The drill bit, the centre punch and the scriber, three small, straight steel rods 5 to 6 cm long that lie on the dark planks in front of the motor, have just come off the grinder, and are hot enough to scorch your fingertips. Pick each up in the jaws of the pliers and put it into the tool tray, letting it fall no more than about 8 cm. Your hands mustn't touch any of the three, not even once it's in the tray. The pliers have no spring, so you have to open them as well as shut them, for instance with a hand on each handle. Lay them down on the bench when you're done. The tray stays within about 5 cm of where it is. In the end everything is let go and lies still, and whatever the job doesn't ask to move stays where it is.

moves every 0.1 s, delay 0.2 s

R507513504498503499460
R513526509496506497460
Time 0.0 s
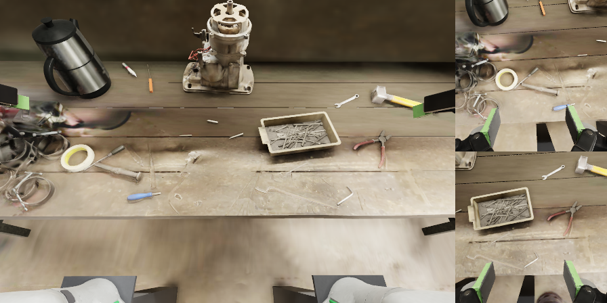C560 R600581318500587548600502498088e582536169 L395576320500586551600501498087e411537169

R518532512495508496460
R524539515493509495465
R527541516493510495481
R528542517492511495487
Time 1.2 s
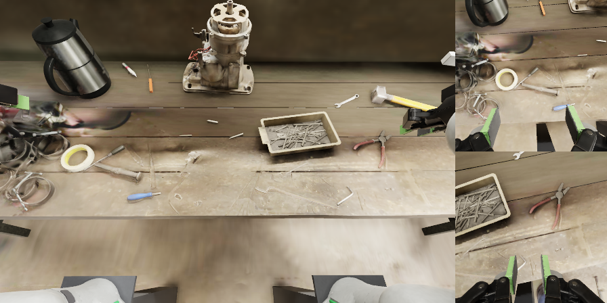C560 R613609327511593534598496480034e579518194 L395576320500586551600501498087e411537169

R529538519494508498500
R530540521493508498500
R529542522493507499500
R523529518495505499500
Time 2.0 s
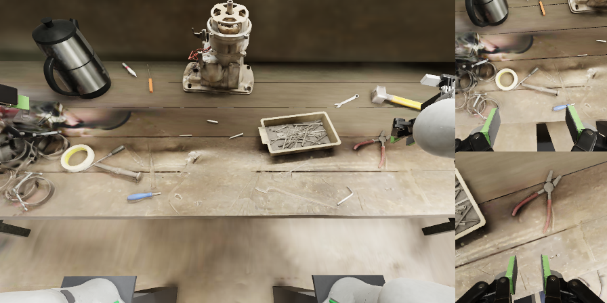C560 R625631334514596523595494469034e585509225 L395576320500586551600501498087e411537169

R523530516497504501500
R524532517496504501500
R527536518496505502500
R522528516497504502500
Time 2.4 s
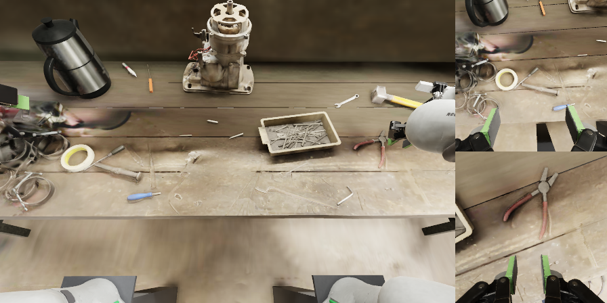C560 R629639337514597520594494467034e588510236 L395576320500586551600501498087e411537169

R522531517497504503500
R521530517498502504500
R521529516498502504500
R521527515498501503500
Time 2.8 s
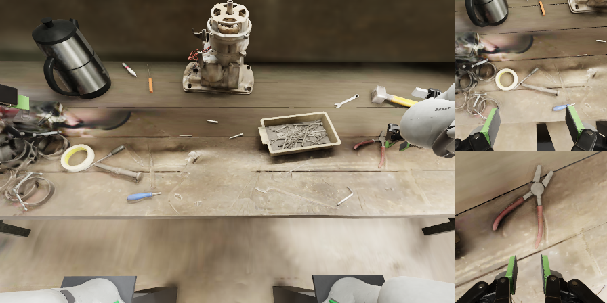C560 R635650340511598515592496462034e593512249 L395576320500586551600501498087e411537169

R517520512
R515516511499500502500
R512512510
R511510509500500502500
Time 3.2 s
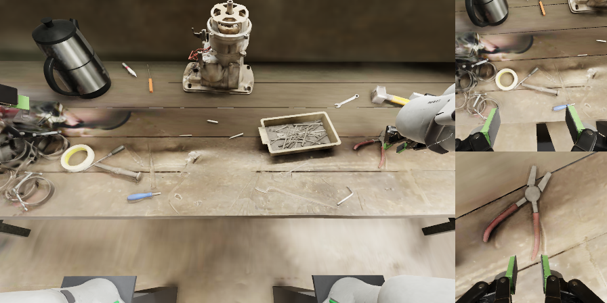C560 R639656343509599513592497461034e596515258 L395576320500586551600501498087e411537169

R510509508
R509509507500500502500
R508509507
R507509508500500502500
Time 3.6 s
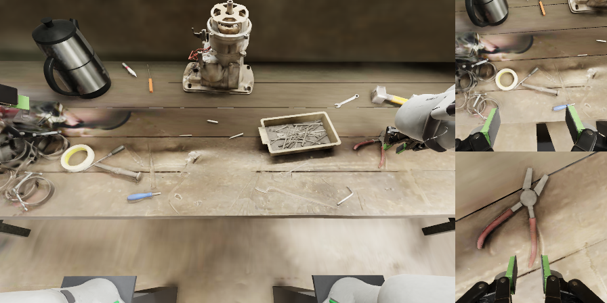C560 R641659344508599512592498460034e597516261 L395576320500586551600501498087e411537169

R506508508
R505505507
R503503506
R502501505
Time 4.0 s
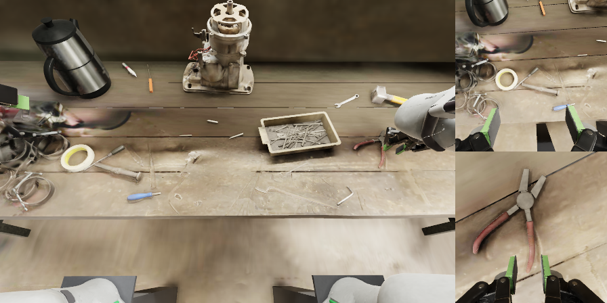C560 R643661344507599512591499459034e598517263 L395576320500586551600501498087e411537169

R502500505
R502500505
R502500504
R502501502
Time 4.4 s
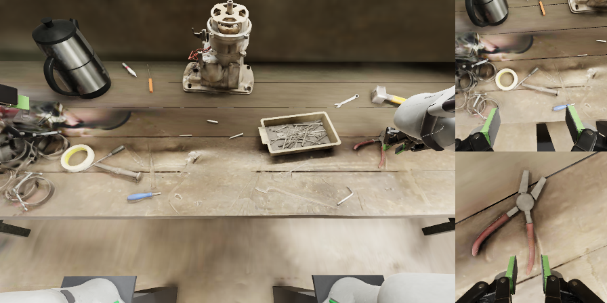C560 R643661345506599512591499460034e599518264 L395576320500586551600501498087e411537169

hold
hold
hold
hold
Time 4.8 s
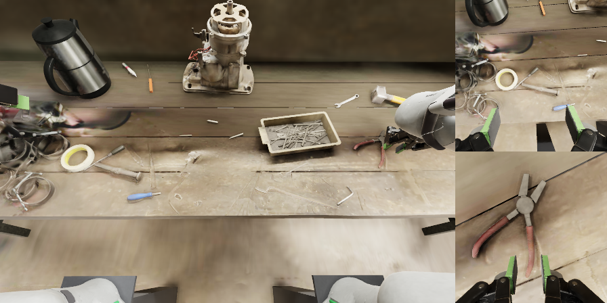C560 R643662346506599512592499460034e599518265 L395576320500586551600501498087e411537169

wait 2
R502509504500499501500
R505516508
R507521510
R507524509
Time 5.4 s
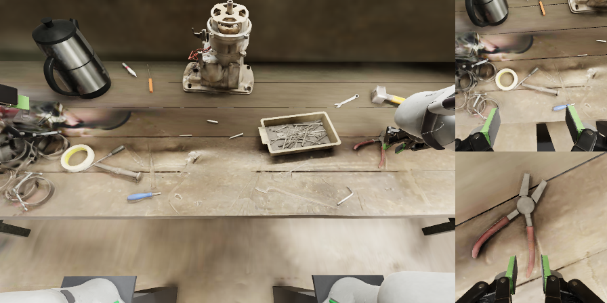C560 R644663346505599513592500461034e600520267 L395576320500586551600501498087e411537169

R506523507
R504520505500499499500
R503515504
R502511503
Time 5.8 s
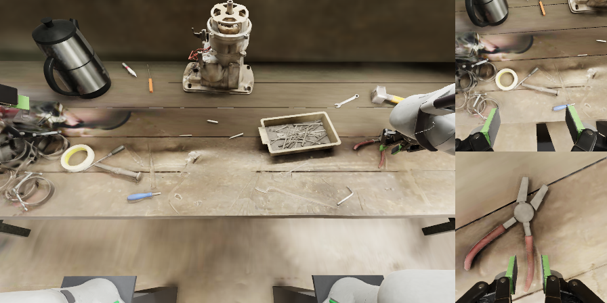C560 R645669348505599512592500461034e602522271 L395576320500586551600501498087e411537169

R501509502
R501509502
R501508501
R501507501
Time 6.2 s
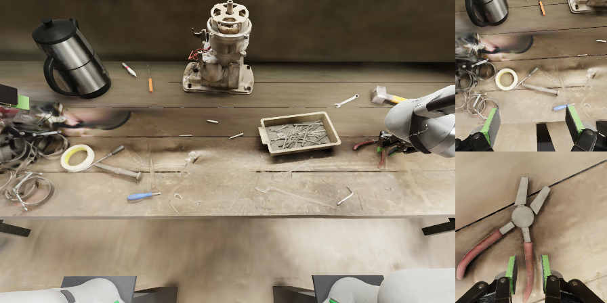C560 R645672349506599512592500461034e603524274 L395576320500586551600501498087e411537169

R501505501
R501503501
hold
hold
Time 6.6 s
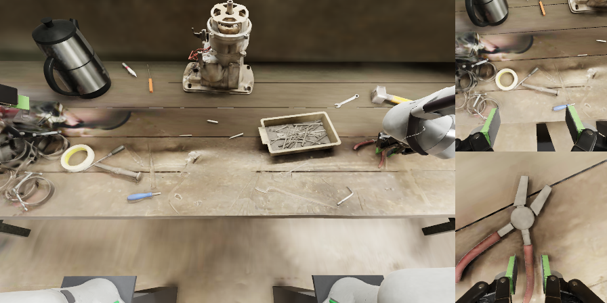C560 R645674349506599512592500461034e604525275 L395576320500586551600501498087e411537169

hold
hold
R500501500500500500466
R500501500500500500466
R500501500500500500468
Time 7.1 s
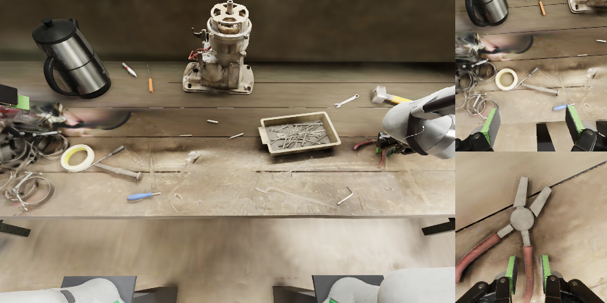C560 R645674349506599513592500462032e604526275 L395576320500586551600501498087e411537169

R500500500500500500485
R500500500500500500487
R500500500500500500487
R500500500500500500487
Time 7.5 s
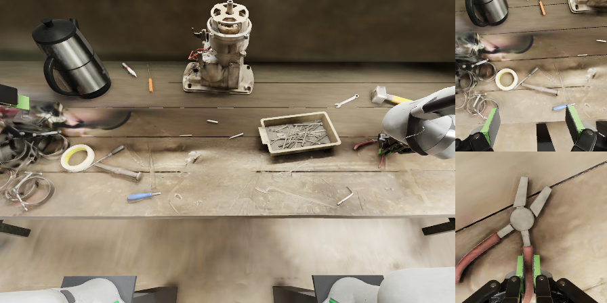C560 R645674349506599513592500462013e604526275 L395576320500586551600501498087e411537169

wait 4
R500489500 L505504501498503500460
R500478500 L509507502496506500460
R496464498 L516512504494510500460
R492450496500501500490 L521516506492513499463
R489440493500502500490 L523516507491515499477
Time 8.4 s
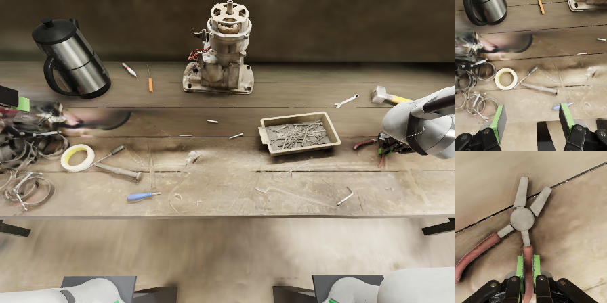C560 R646673349506599513592500462013e603524274 L397577320501587550600502495058e410536170

R478440487499504500490 L525517508491516498489
R467445480499506499490 L526515509490517498500
R459453474499507499490 L527514510490517497500
R453464470499508499490 L529515510490518497500
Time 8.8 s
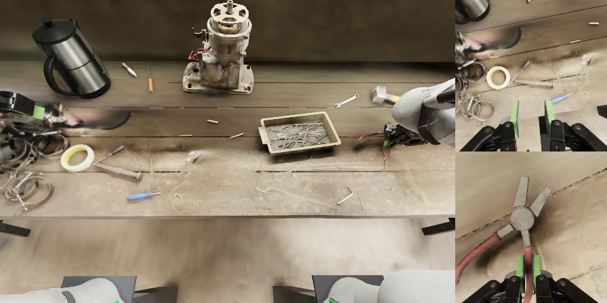C560 R643661351505599513591501460013e599520267 L403584321506591542598502481036e405532174

R451471468499508499490 L531517511490519496500
R457477470499508499490 L528515510491518496500
R457481470499508499490 L529517510491518496500
R456484471500509499490 L531517510491519496500
